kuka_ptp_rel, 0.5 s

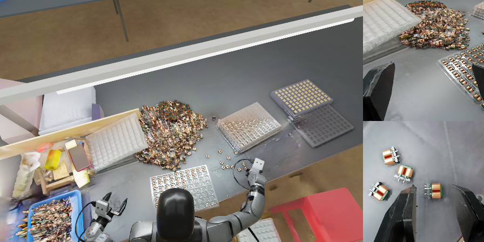R joints -36 -57 11 43 70 49 -11, 319 -400 36, 48 -24 -84, -47 -88 -1, 35. L joints 17 18 76 -38 -23 48 -80, 159 285 182, 90 -35 -25, -34 -94 9, 80. Camera -87 -10 1133, 57 0 -82, -1 -100 -1

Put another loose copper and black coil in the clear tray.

R: PTP_REL {A1 0.15, A2 0.97, A3 0.95, A4 1.06, A5 -1.37, A6 -1.94, A7 1.43}
